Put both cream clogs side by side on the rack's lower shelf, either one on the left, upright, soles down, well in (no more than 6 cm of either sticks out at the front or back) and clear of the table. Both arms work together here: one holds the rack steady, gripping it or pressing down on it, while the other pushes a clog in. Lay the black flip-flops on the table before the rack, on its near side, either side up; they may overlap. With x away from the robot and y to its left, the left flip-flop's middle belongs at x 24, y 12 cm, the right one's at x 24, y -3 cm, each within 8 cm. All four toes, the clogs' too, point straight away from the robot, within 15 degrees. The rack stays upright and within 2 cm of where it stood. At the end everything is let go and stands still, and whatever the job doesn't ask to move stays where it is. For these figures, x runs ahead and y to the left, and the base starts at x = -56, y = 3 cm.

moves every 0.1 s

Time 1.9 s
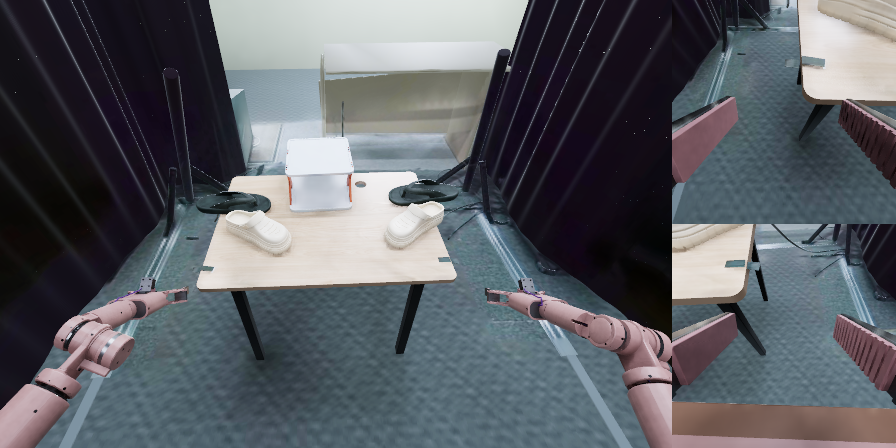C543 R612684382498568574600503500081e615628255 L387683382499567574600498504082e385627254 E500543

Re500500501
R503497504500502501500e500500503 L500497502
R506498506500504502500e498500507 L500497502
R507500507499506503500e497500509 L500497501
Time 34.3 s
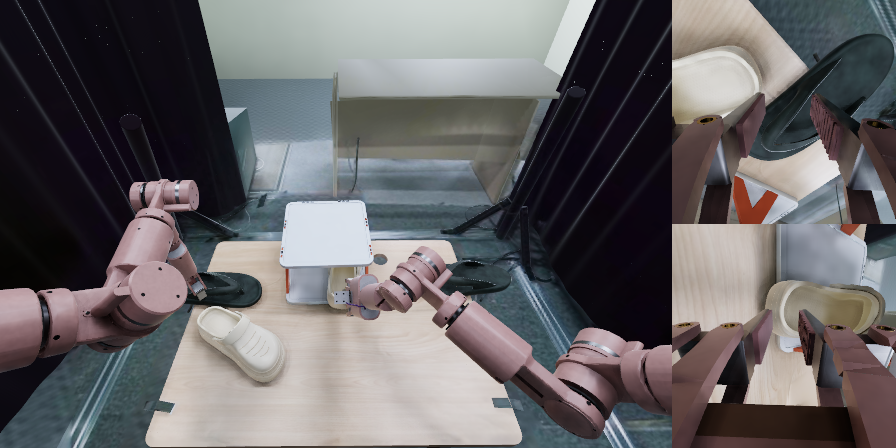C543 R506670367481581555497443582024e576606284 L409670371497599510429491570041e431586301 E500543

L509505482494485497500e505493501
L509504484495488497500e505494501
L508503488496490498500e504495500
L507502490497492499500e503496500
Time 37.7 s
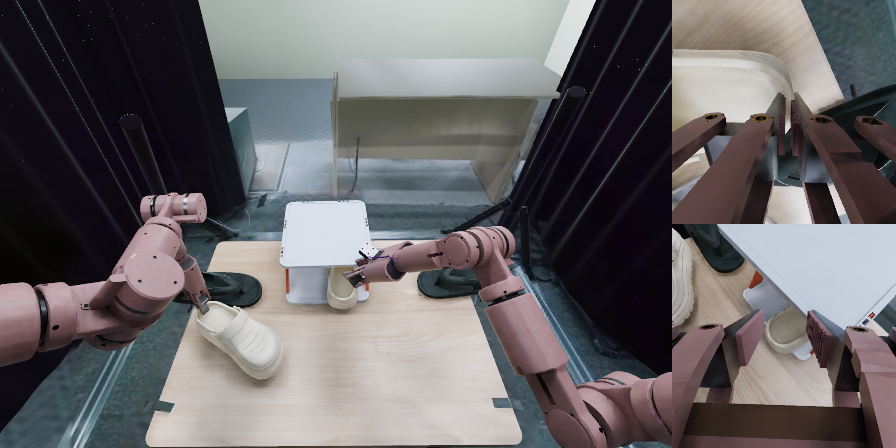C543 R509646372456574551567489574039e577610279 L413677363500600500416501554004e431585302 E500543

R500490507498505506500 L500487501
R500491508498504505500 L501488501
R500491510498504505500 L501487500e501502499
R499490511498505505500 L500486500e500502499
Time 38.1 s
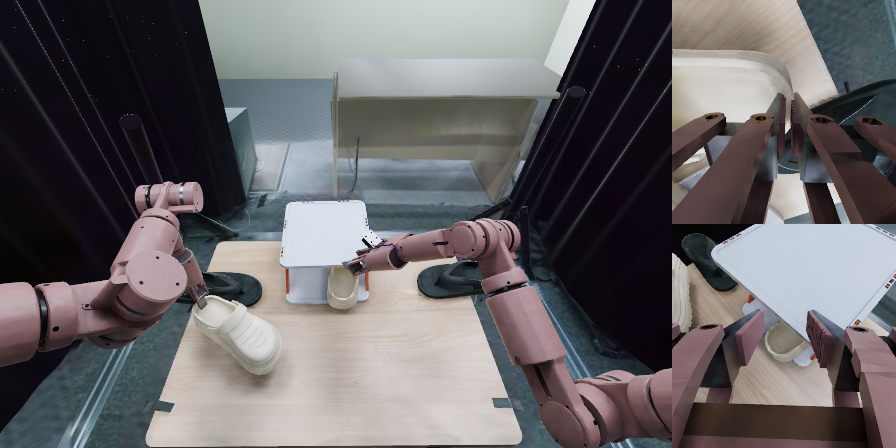C543 R509642376454572552572497569039e575609280 L413671363501600499416501554004e432584302 E500543

R499492509498504505500 L499488501
R500495504 L500494501
hold
hold
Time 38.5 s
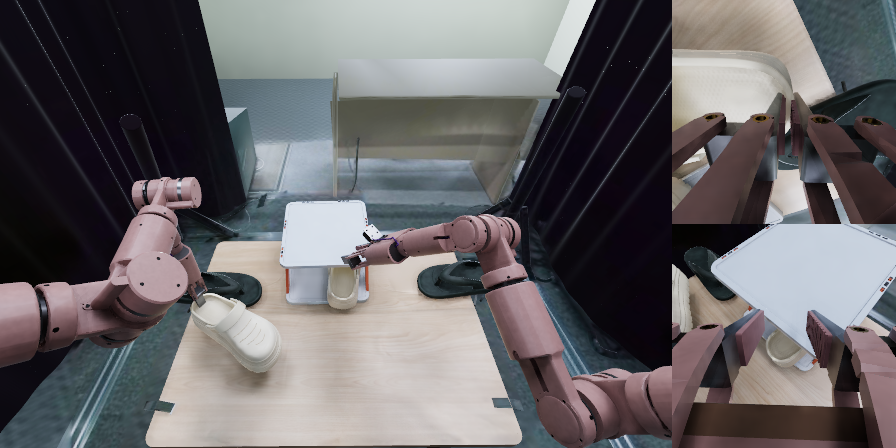C543 R508640377452571552574500567039e574608281 L413669363501600500416501554004e432584302 E500543

hold
L500500501500501500496e500500500
L499499502501504501496e500502499
L498498504501507502496e499503498
L497498505501510502497e498504499
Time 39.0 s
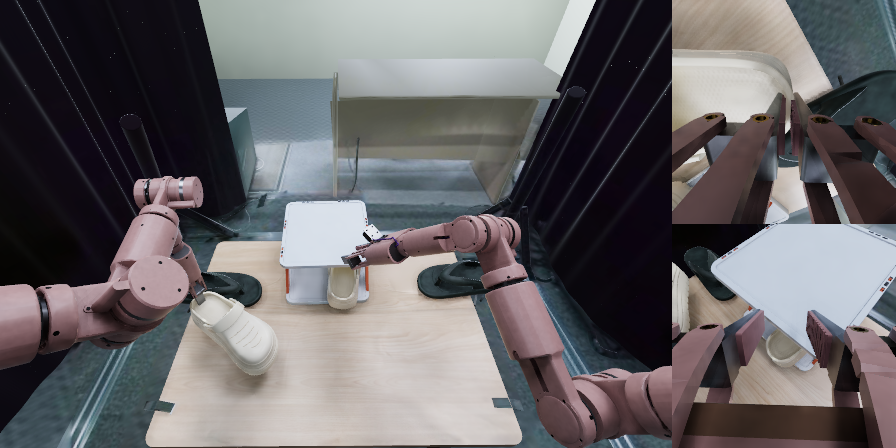C543 R508640377452571552574500567039e574608281 L413668364499600501420498560004e432585301 E500543

L497497506502513503497e498505498
L497496508502516504496e497507498
L498496509502519504497e496507498
L499495509502521505496e496508497
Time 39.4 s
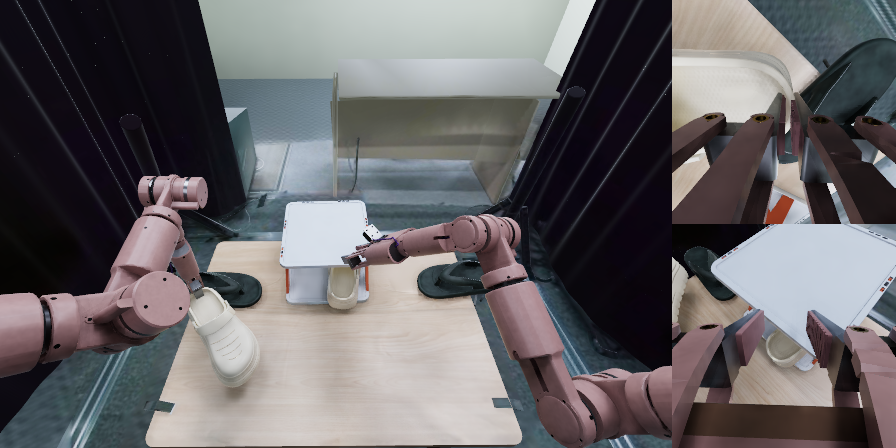C543 R508640377452571552574500567039e574608281 L411666368494600505440492579004e431588301 E500543

L502495509502524505497e495509497
L505495510501527506497e495510497
L507496509501529507497e494510497
L511496508501531507497e496511495
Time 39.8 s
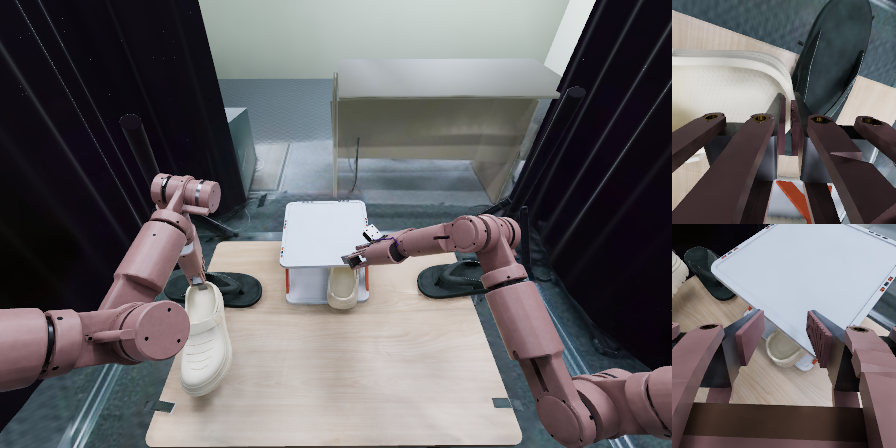C543 R508640377452571552574500567039e574608281 L414664372488599512480486597004e428592299 E500543

L516497505500533507496e496510495
L520498503499535507497e495510495
L524500501498536508496e495510495
L527501498498538508496e496511494
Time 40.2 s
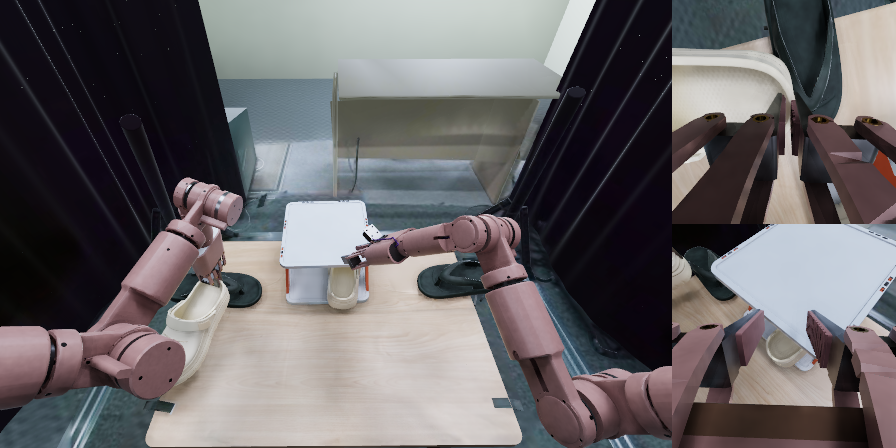C543 R508640377452571552574500567039e574608281 L424663373486597518536488593004e427597296 E500543

L531502494497540508497e497511492
L535504489497540508496e497511492
L537507484497541508497e497512490
L539509479496542508497e498511490
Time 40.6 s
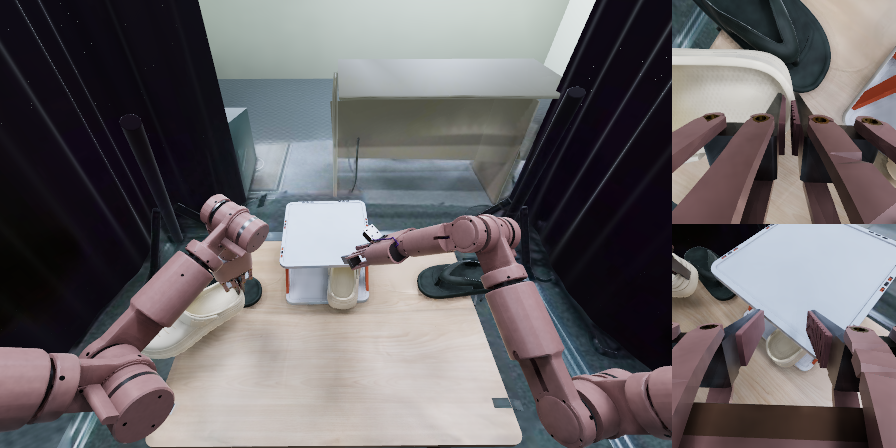C543 R508640377452571552574500567039e574608281 L440665368487596523585499552004e425601292 E500543

L540510474495542508497e499509491
L541511470495542507497e499509490
L540512465495541507497e500509490
L539512461495540507496e500508489
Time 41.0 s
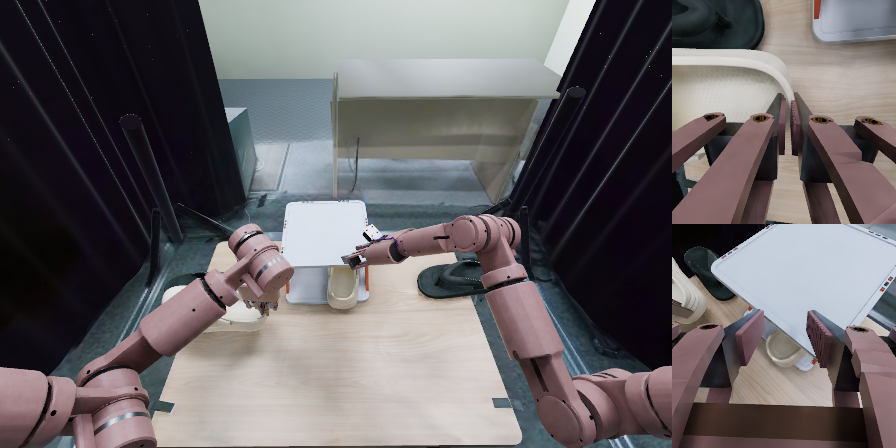C543 R508640377452571552574500567039e574608281 L458669354491597523599511490004e425606288 E500543

L537512457494540506497e501508489
L534512454494539506497e501508489
L531512453495537505497e500508488
L528511453495535504497e500507488
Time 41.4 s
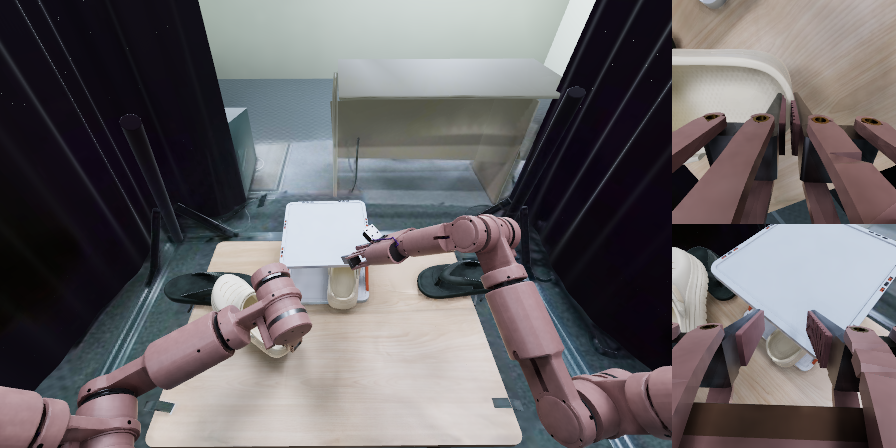C543 R508640377452571552574500567039e574608281 L473674334496598518574515435004e426609283 E500543

L525510453495533504497e501506489
L521509454496531503497e501506489
L517508457496528503497e500505490
L514507460496525503497e501504491
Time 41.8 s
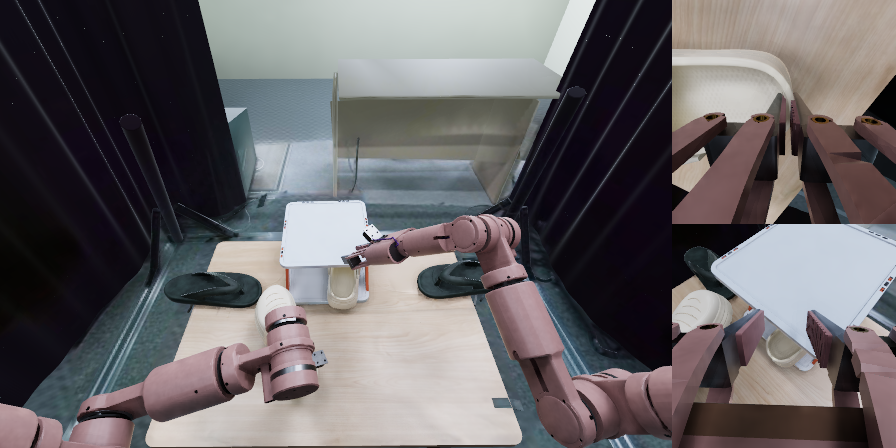C543 R508640377452571552574500567039e574608281 L482677314499599513537513408004e426611279 E500543

L512505465497522502497e500504492
L509504470497518501497e500503493
L506503476498514501497e499503494
L504502483499510501497e500502496
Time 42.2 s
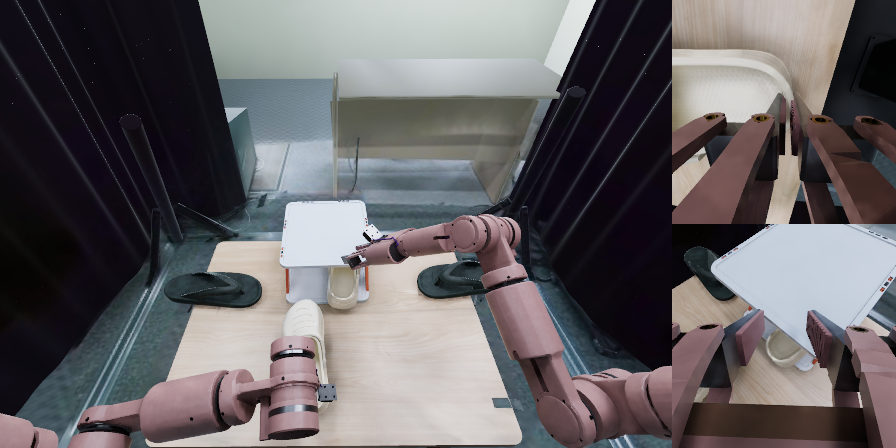C543 R508640377452571552574501567039e574608281 L486678302500600510512510401004e426612276 E500543

L502501490499506500497e499501498
L500501496e499501499
hold
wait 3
R499501506 L499501506
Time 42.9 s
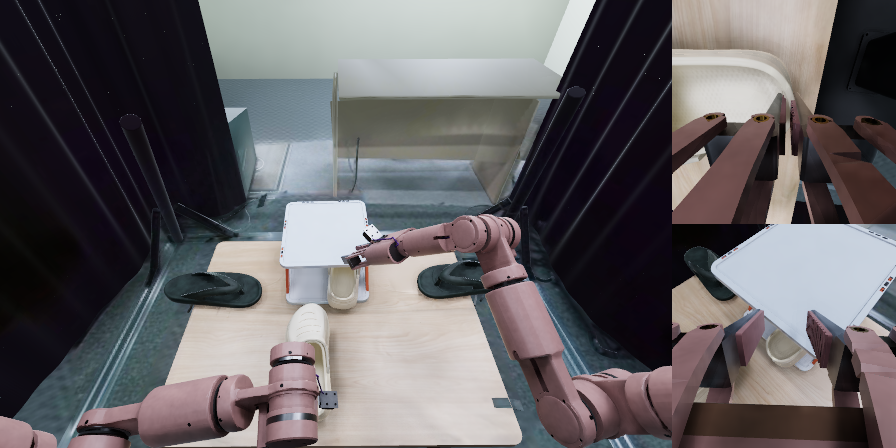C543 R508640378452571552574501567039e574608282 L486678301501600509508509401003e426612276 E500543

R499502511 L498502512
R499501513 L498501515
R499501513 L498501514
R499501513 L499501514e503498500
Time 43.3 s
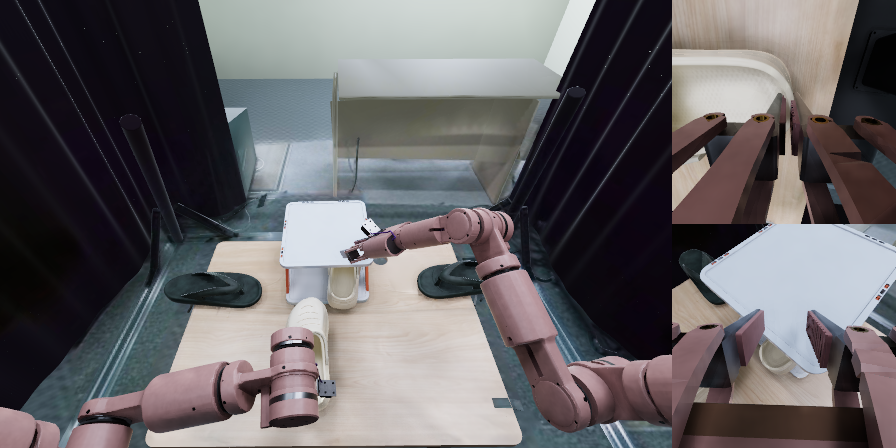C543 R508641383452571552574501567039e574606285 L485679307500600509508509401003e426611278 E500543

R499502513 L498502514e504498500
R499501513 L499502513
R500500510 L499501510
R500502509 L499500510
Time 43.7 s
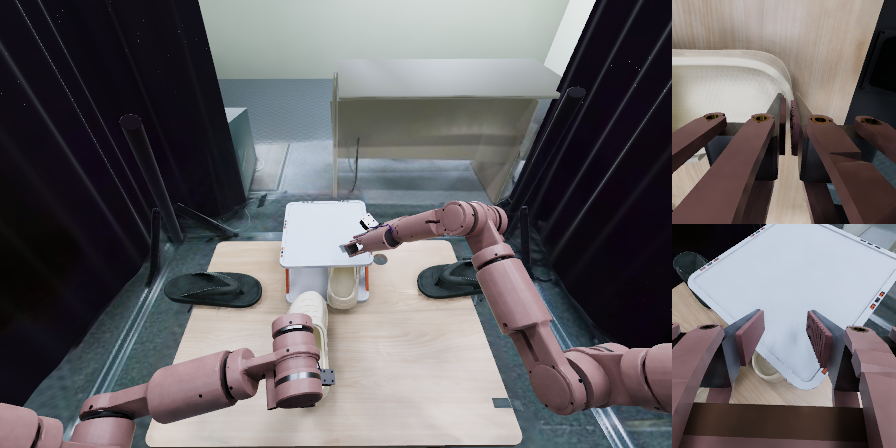C543 R507642388452571552574501567039e573603289 L485680311501600509508509401003e427610280 E500543

R499504511 L499501512
R499506509 L498501513
R499509507 L498501513
R498512504 L498501513
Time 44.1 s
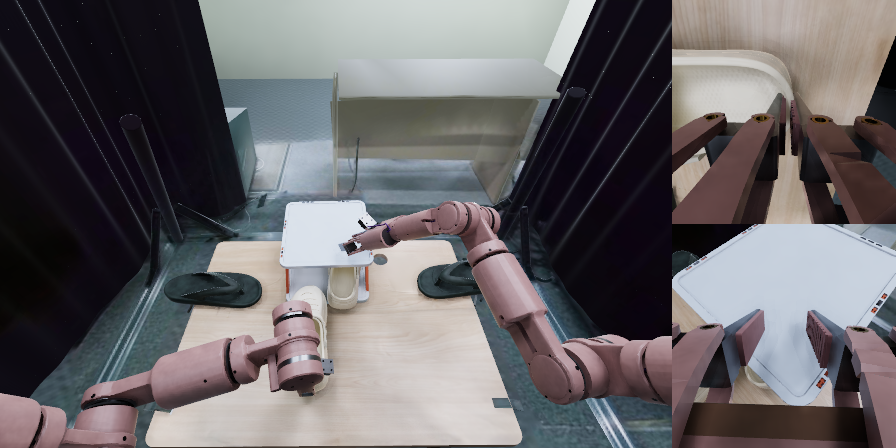C543 R507645392452571552574501567039e573602291 L484680317501600509508509401003e427609283 E500543

R498511502 L498501513
R500508500 L499501514
R501505498 L499501514500501500497
R502504498 L498502514
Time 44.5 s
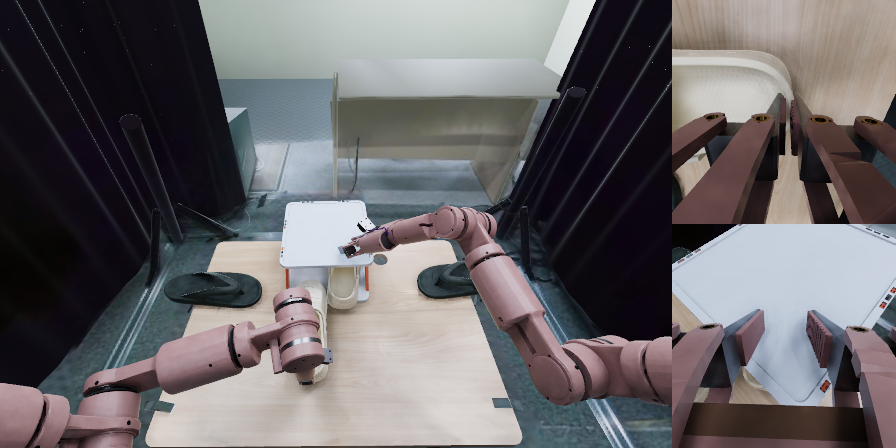C543 R507648392452571552574501567039e574602291 L484681322501600509507509401003e426607286 E500543

R502503498 L498502514
R502503498 L498501514
R502504498 L498501514e498491514
R501504499 L499501514e498490515
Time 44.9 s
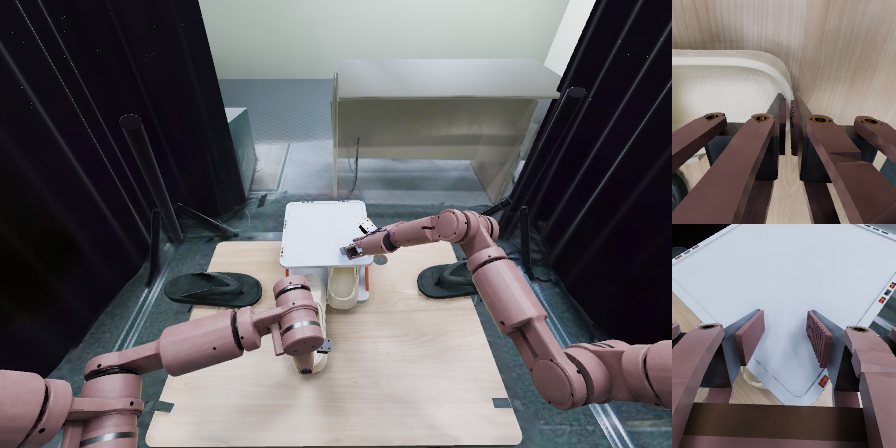C543 R507648392452570552574501567040e574603290 L483682328501600508507508401003e426604290 E500543

R501502499 L498501511
L499501511
L499502513
L499502514
